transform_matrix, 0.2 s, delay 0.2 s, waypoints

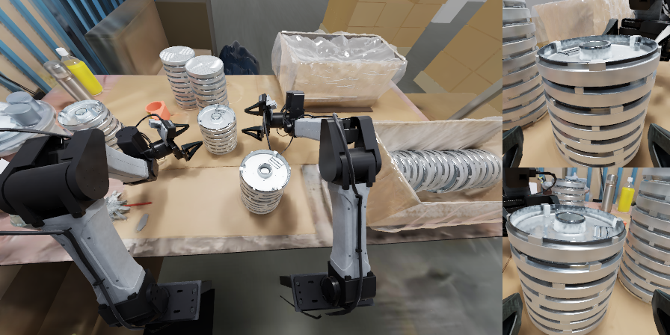R 540 -21 118, 14 99 -10, 98 -13 12, 97. L 486 182 102, 59 -81 -5, -81 -59 -6, 97. Camera 52 2 548, 54 -5 -84, -6 -100 3
right matrix: -0.104 0.985 0.138 0.540 0.115 -0.126 0.985 -0.021 0.988 0.118 -0.100 0.118; gripper: 0.097
left matrix: -0.019 -0.808 0.589 0.486 -0.073 -0.586 -0.807 0.182 0.997 -0.058 -0.048 0.102; gripper: 0.097

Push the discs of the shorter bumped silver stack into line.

right matrix: 0.043 0.994 0.097 0.525 0.061 -0.099 0.993 0.000 0.997 -0.037 -0.064 0.094; gripper: 0.098
left matrix: 0.023 -0.816 0.577 0.495 -0.017 -0.578 -0.816 0.153 1.000 0.009 -0.027 0.104; gripper: 0.098
